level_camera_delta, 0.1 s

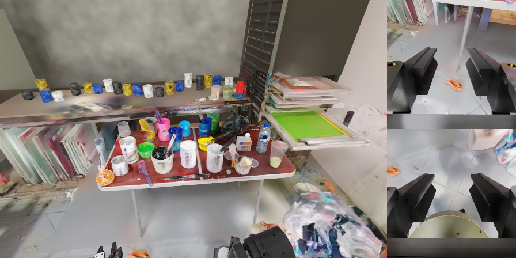R 121 708 302, 10 91 40, 97 0 -24, 41. L -336 756 355, -29 50 81, 94 0 34, 35. Base. Head 0 32. Camera 813, -1 53 85, 100 1 0

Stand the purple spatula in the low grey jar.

R500500500500500500502 L500500500500500500502 B510496502
